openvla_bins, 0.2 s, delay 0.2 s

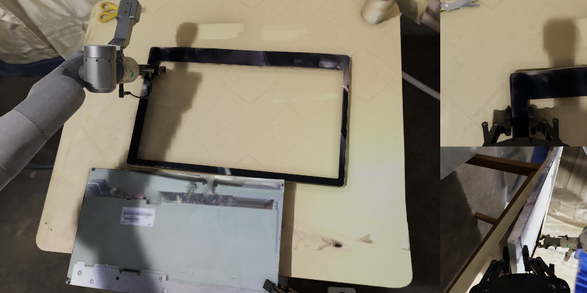R 106 278 759, -68 -29 67, -61 -29 -74, 18. L -177 -196 975, 19 -20 96, 98 9 -18, 23. Camera 857, -13 -29 -95

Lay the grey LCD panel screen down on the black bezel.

129 119 118 127 127 125 0 128 128 128 128 128 128 0
